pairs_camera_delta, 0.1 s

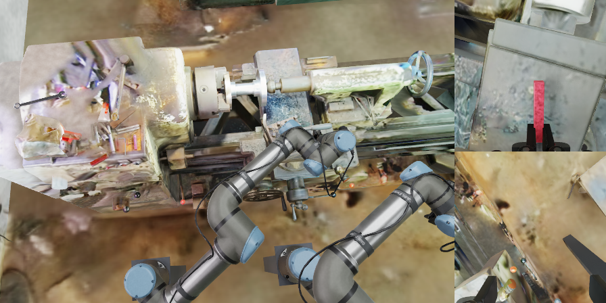R 706 187 1303, -1 29 96, -42 87 -26, 88. L 381 -29 1620, -9 3 100, 34 94 0, 9. Camera 1410, 0 -29 -96

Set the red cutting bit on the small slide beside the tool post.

R: position x=+0 y=+0 z=+0 rotation rx=-0.1 ry=+0.0 rz=-0.1 grip=-1 | L: position x=-4 y=-1 z=+13 rotation rx=-0.1 ry=-0.1 rz=+0.0 grip=-9
